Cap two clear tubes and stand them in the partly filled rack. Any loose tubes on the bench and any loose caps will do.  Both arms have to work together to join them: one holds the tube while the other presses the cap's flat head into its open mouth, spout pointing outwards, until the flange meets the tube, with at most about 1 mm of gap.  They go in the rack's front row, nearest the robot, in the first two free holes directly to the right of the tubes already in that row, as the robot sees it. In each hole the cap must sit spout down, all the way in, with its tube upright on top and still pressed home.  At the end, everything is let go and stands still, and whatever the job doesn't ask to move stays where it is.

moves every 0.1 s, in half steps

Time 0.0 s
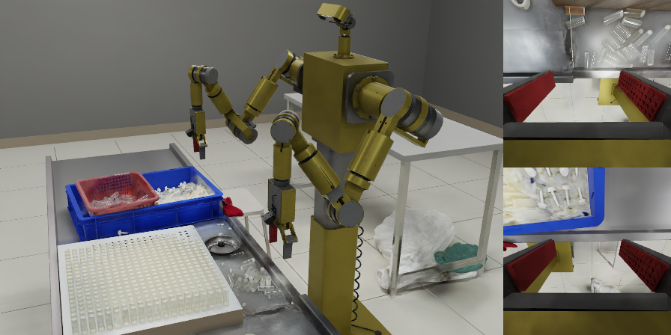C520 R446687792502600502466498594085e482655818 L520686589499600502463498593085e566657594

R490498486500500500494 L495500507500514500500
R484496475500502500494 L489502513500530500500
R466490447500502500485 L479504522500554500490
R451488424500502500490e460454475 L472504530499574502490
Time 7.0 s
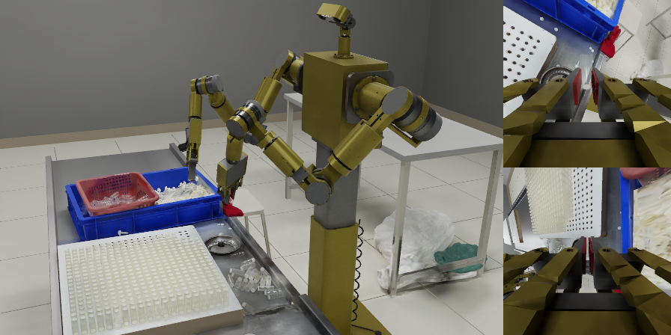C520 R448673696498577436474562574004e489656792 L481679671489584554563464568014e549652622

R539502423474502501498 L500486547529430462500e520526522
R547504443481500499498 L499488549529430462500e524528515
R556504463488500498498e525528518 L498490546527432461500
R544504484e506516530 L492490557528436464500
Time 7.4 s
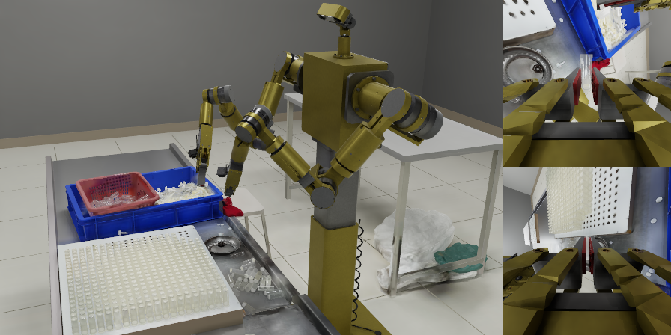C520 R458673685498568426475571566004e495663795 L480677681482576563507437578014e554658629

R529508502 L487494563527438463500e527526542
R521504506 L486498556520458473500e517516511
R518500504 L487506542511480487500
R508500503e489498519 L492504523505490493500
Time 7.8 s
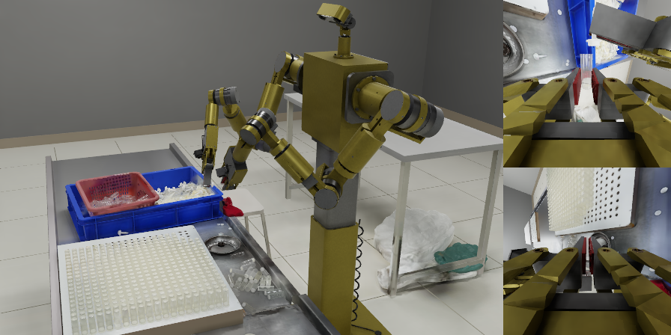C520 R462674685498567426475571566004e496664797 L477676691475571566476429566014e557661635

Re484496520 L499500508e498500493
Le499500487
hold
hold
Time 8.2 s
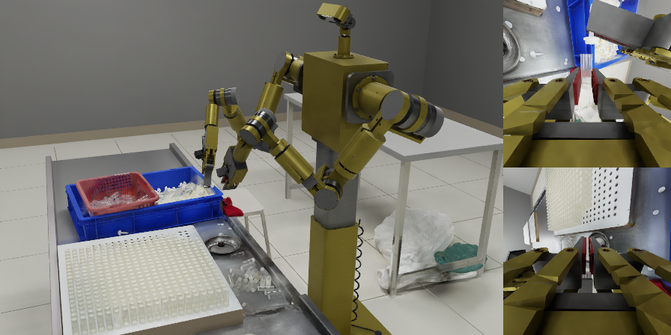C520 R462675686498568427475571566004e495664799 L477676692475571566475429566014e557661634

hold
R507504498
R512510496
R515506499
R516502504e493500519
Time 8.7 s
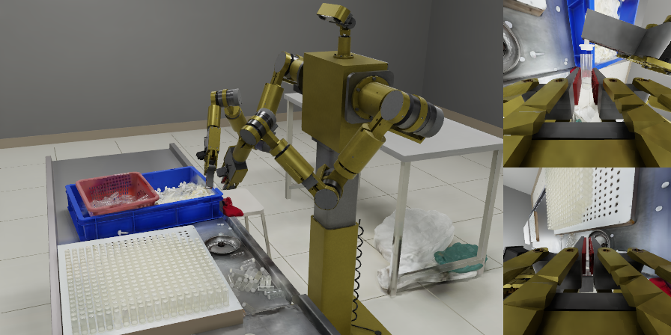C520 R464675686498568426475571566004e496665800 L477676692475571567475429566014e557661634

R516500504e490498522
R512502507
R513500505
R515500506
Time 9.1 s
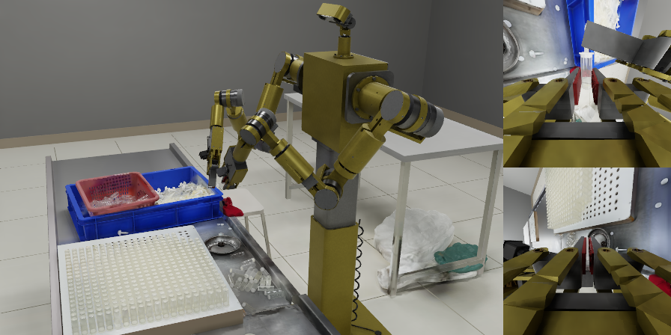C520 R466675687497568426475571566004e495665802 L477676692476570567475429566014e557661634

R509500503
hold
hold
hold
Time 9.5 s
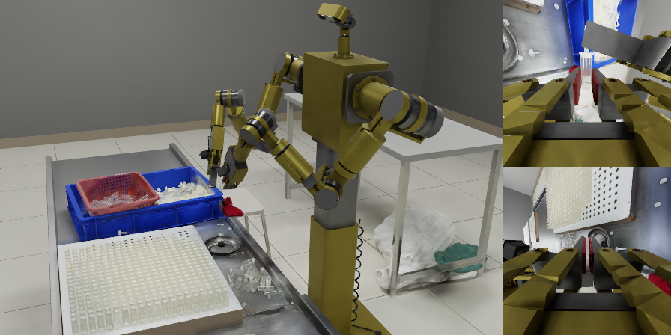C520 R467675687496568426475571566004e496666803 L478676692476570567476429566014e557661634

L498500499500500500526
L498500499500500500526
L498500499500500500520e500500472
Le500500472
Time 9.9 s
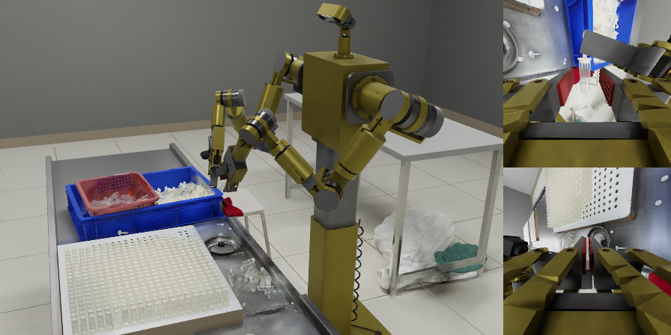C520 R467676687497568426475571566004e496666802 L477676692476570567475429566038e557661631

R500500500503508492498 L498500493
R498500499506518483498 L496496492
R499498497512534468498 L492492488e491490454
R501498498517548455498e484472451 L489488483e489486438
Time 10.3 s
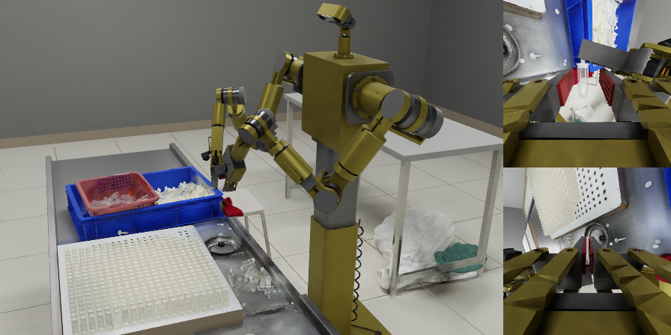C520 R468676687497573432504568573004e496664796 L476675690476570567475429566038e556660626

R501494496518554451498e478464449 L486488474
R499496497519556449498 L484484473
R500494494518556447498 L481480470e483474447
R502496494518556445498e480454450 L478476466e482468438
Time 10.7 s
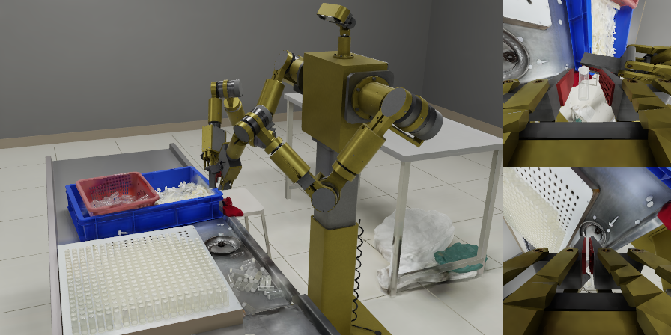C520 R468676687502583444559544568004e494656783 L472671685476570567475429566038e553655617

R501494496520556446498e471450462 L479482465
R496496500521556448498 L481480472
R500494496519554449498 L485484477
R501496496516552451498e480460480 L488486481e494478466
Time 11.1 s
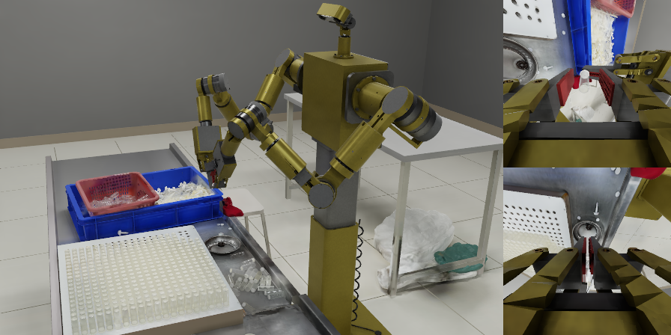C520 R468676687516587454593503538004e491647775 L469667680476570567475429566038e550650611

R501496496511538466498e471470502 L492490486e496482464
R497500503510522480498 L494496487
R499500502504510489498 L498498495
R499498497e492494504
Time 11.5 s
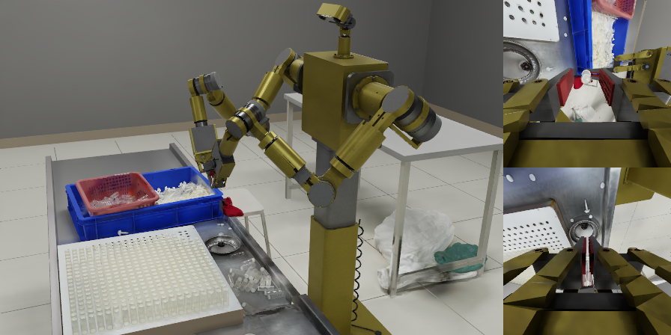C520 R468676687521587455597488523004e488643775 L468666678476571567475429566038e549648607

hold
hold
hold
hold
